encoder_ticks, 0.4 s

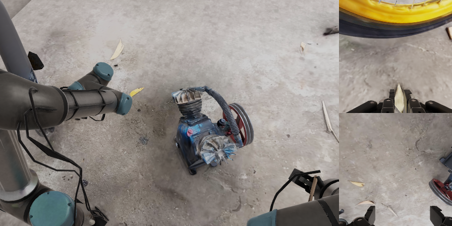R joints 44 -127 110 -95 -70 -40, 373 -316 429, 50 -2 -87, 3 100 -1, 87. L joints 100 -73 122 -118 -63 51, 344 565 19, -39 39 -84, 72 70 -1, 18. Camera 37 -134 1011, 46 31 -83, 55 -83 0
2547,599,3301,963,1252,1589,87,3182,1220,3432,703,1326,2624,18

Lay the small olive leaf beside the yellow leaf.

2547,599,3301,963,1252,1589,87,3148,1148,3363,859,1313,2589,0
